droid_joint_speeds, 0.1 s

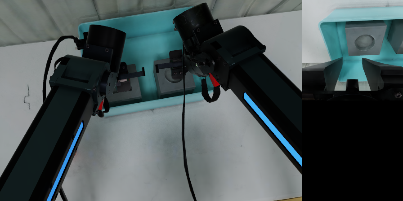R joints 19 134 119 -52 7 18, 520 -83 149, 36 2 -93, -3 100 1, 38. L joints -21 129 109 -49 -10 -21, 502 117 147, 37 5 -93, -8 100 2, 34. Camera 264 38 760, 28 -3 -96, -11 -99 0

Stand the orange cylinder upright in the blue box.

[0.00, 0.00, 0.00, 0.00, 0.00, 0.00, 0.56, 0.00, 0.00, 0.00, 0.00, 0.01, 0.00, 0.60]
